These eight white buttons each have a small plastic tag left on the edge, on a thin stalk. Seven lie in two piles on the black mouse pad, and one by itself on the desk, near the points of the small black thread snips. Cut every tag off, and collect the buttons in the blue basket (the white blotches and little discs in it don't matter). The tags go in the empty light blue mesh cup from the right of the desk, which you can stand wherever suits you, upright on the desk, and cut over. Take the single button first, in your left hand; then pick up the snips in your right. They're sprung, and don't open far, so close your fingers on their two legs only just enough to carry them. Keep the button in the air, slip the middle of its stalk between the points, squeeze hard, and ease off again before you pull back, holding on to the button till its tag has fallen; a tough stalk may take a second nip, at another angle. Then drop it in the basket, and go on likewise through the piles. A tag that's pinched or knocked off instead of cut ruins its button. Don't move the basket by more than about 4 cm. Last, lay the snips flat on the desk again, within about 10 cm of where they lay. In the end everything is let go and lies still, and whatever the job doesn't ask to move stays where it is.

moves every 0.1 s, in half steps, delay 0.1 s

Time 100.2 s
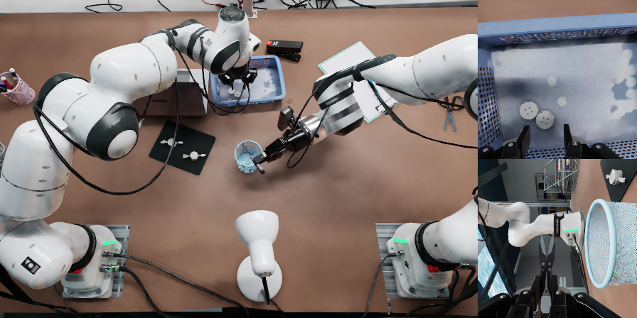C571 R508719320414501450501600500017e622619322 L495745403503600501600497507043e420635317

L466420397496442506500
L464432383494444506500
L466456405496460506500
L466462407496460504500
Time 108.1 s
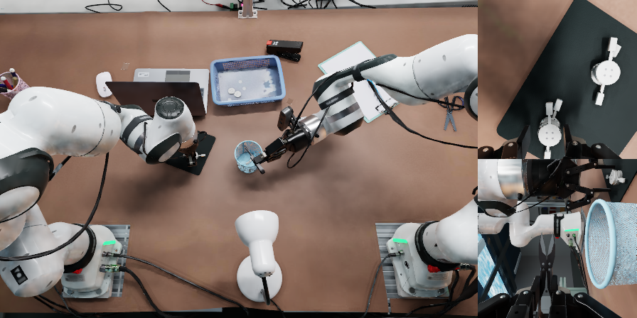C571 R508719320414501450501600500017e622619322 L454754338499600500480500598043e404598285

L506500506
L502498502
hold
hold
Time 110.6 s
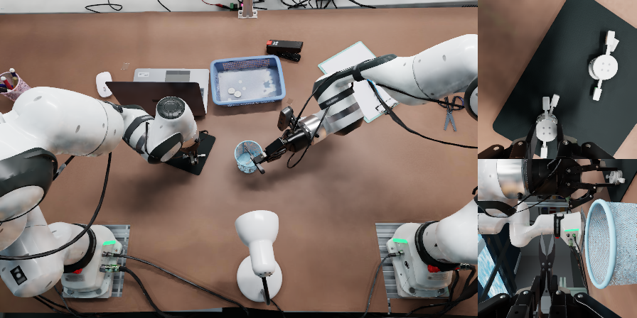C571 R508719320414501450501600500017e622619322 L455754339500600501480499598027e405598285

L512458502500536500490
L516462502498546502490
L518468504498552504490
L518472506498552504490
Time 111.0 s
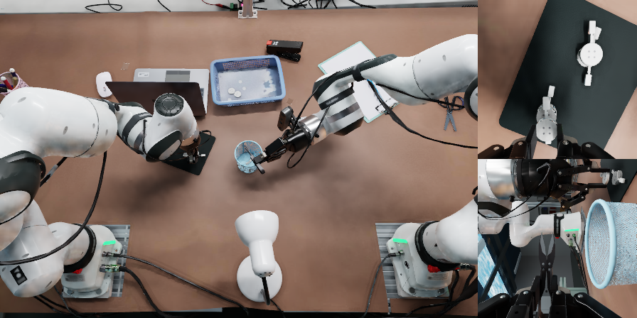C571 R508719320414501450501600500017e622619322 L457750339501600501497499600027e402597283

L522474512500554504490
L522474516500554504490
L524474518500554504490
L524472518500554504490
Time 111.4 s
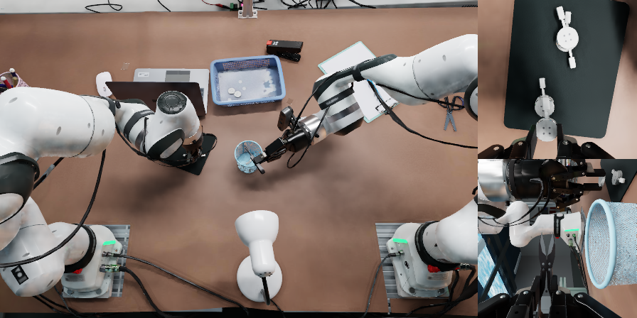C571 R508719320414501450501600500017e622619322 L460747338502600501525499597027e401596282

L524472518500554504490
L524472516500554504490
L524472516500554506490
L524472516500554506490
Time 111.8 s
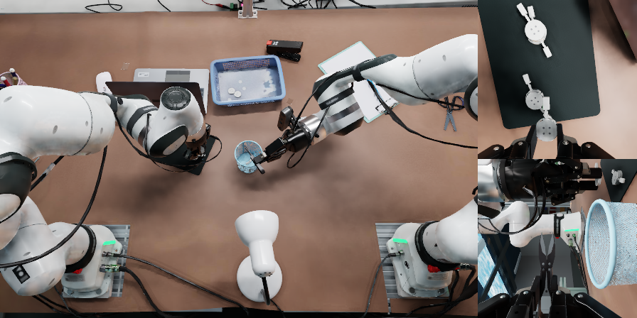C571 R508719320414501450501600500017e622619322 L463744339502600501551498586027e400596282

L524472516500552506490
L524472518500552504490
L522472518500554504490
L522472518500554504490
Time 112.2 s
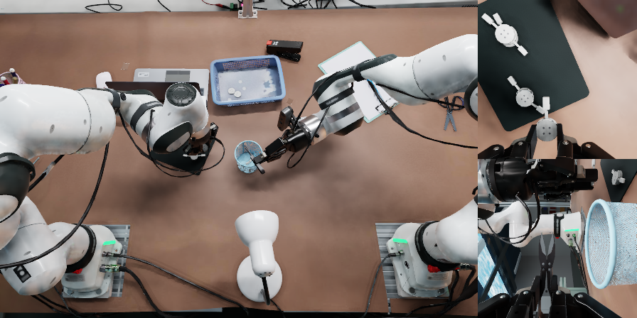C571 R508719320414501450501600500017e622619322 L466741340502600501573498568027e400596282

L522472518500554504490
L522472516500554506490
L522472516500554506490
L524472516500552506490
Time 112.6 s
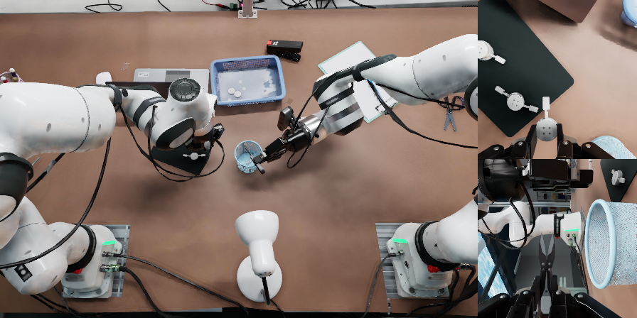C571 R508719320414501450501600500017e622619322 L469738341502600501589498545027e400595282

L524472518500552504490
L524474518500554504490
L522474518500554504490
L522474518500554506490
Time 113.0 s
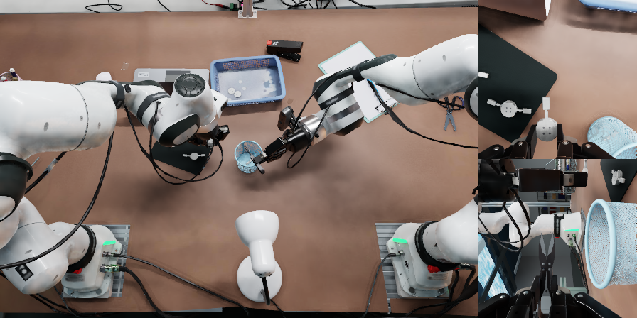C571 R508719320414501450501600500017e622619322 L472735341503600500598497518027e400595282

L522474518500552506490
L524474518500552506490
L524474520500554504490
L524476520500554504490
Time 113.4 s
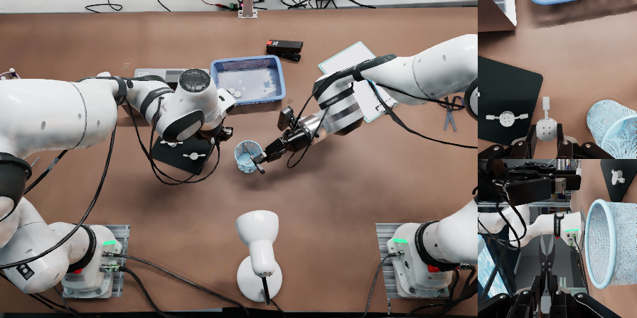C571 R508719320414501450501600500017e622619322 L475732342502600500600498491027e400595282

L524476520500554506490
L524476520500552506490
L526478520502552506490
L526478520502554504490
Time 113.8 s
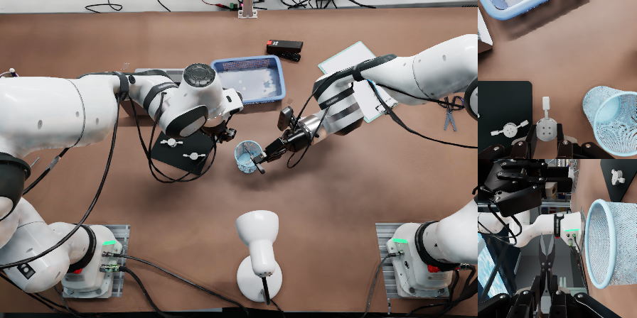C571 R508719320414501450501600500017e622619322 L477728343502600500593498463027e400595282

L526480520500554504490
L526482520500554506490
L526482520500552506490
L530482519500552506490
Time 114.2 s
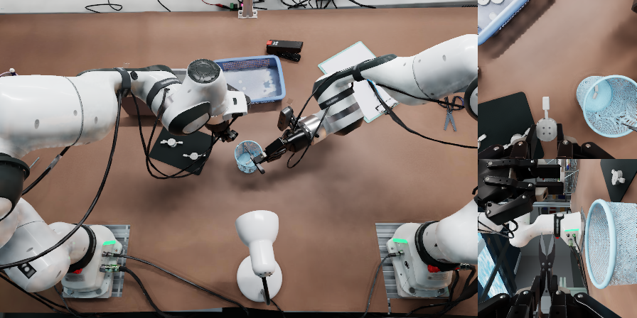C571 R508719320414501450501600500017e622619322 L480725344503600500579498438027e400595282

L530484517500552506490
L532488513500546506490
L534490509500540506490
L534494503500526506490
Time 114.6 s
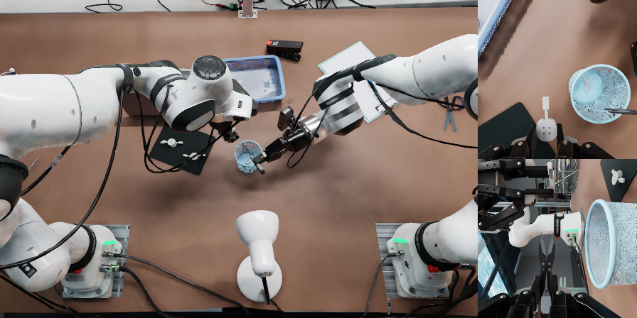C571 R508719320414501450501600500017e622619322 L483722343502600500560499420027e400595282

L534498497498514504490
L534502493498506504490
L532504489
L530506487
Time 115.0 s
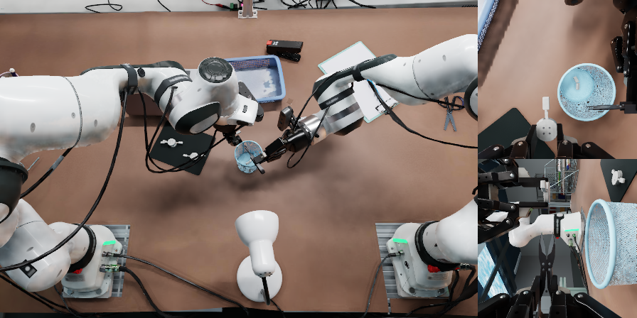C571 R508719320414501450501600500017e622619322 L487721340503600500553499415027e400595281

L528506487
L526506490500498506490
L522506496500496506490
L520506496500494506490
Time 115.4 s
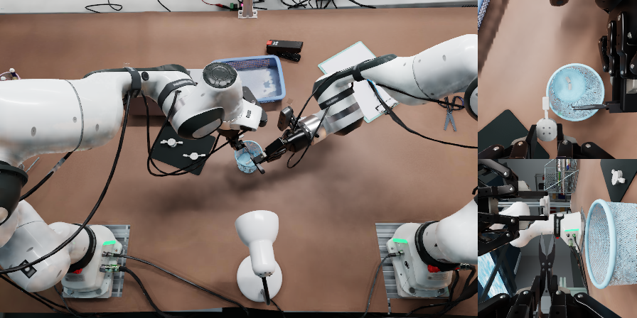C571 R508719320414501450501600500017e622619322 L489720337503600500551498414027e400595281

L520506496500494506490
L520506496500494506490
L522506494500494506490
L518506498500496506490
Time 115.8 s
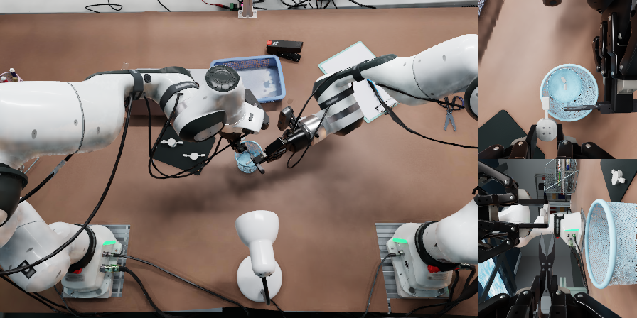C571 R508719320414501450501600500017e622619322 L490720335503600500551498414027e401595280

L516506504500496506490
L514506508500494506490
L512506510500494506490
L512506510500494506490
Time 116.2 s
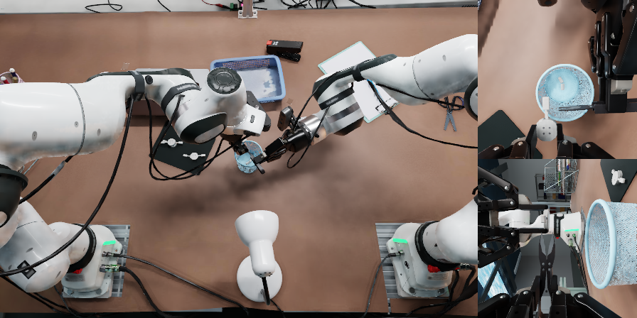C571 R508719320414501450501600500017e622619322 L491720334503600499551498414027e401595280

L512506510500494506490
L514506510500496504490
L514506508
L510506506
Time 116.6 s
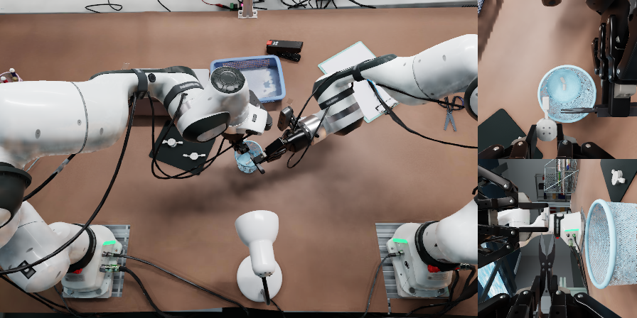C571 R508719320414501450501600500017e622619322 L492721335501600500553499415027e402596281

L504504502
hold
L498496498
L496494498
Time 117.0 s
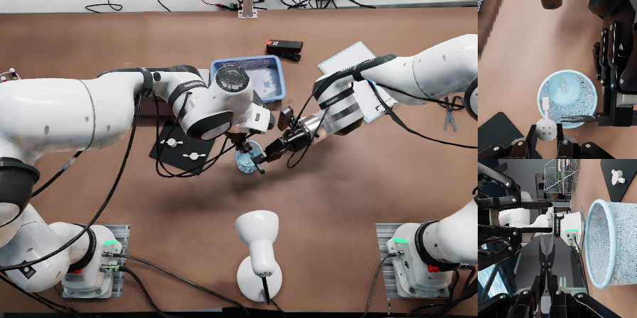C571 R508719320414501450501600500017e622619322 L493722335500600499553499415027e404597283

L496494498
L496494498
L496496498
L496496498
L496496498
L496496498
L494494496
L494492494
L494492492
L494492488
L494496488
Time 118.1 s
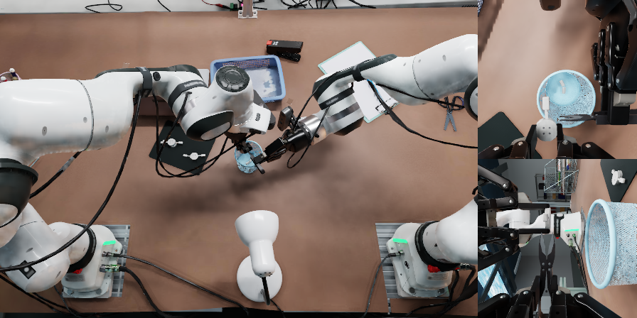C571 R508719320414501450501600500017e622619322 L493721335500600499553499415027e403597282

L496498486
L494500488
L494502490
L492502494
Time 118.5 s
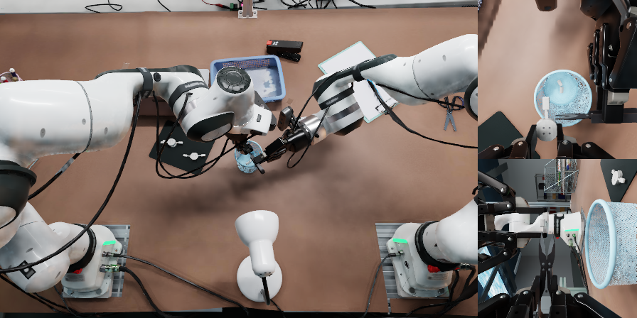C571 R508719320414501450501600500017e622619322 L494720334500600499553499415027e403597282

L492502496
L492502496
L492502496
L492500496
L494500498
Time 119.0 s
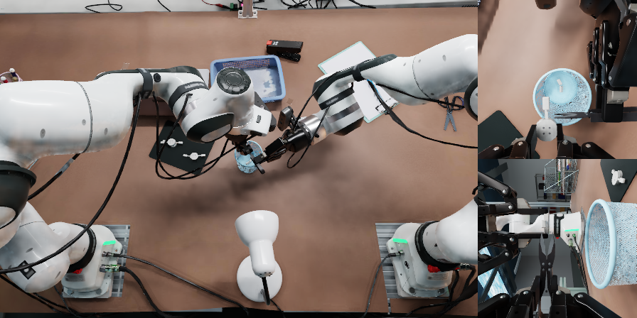C571 R508719320414501450501600500017e622619322 L493721333500600499553499415027e403597282

hold
hold
hold
hold
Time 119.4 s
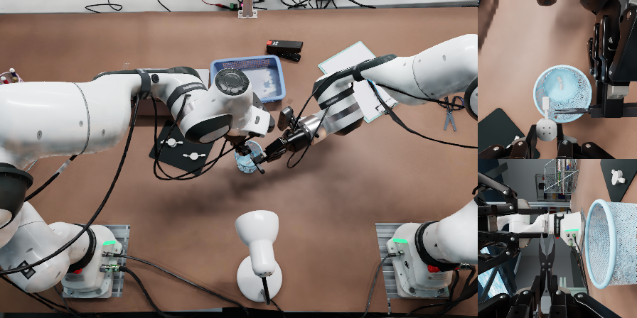C571 R508719320414501450501600500017e622619322 L492720333500600499553500415027e402596281

L504502502
L504502502
L504502502
hold
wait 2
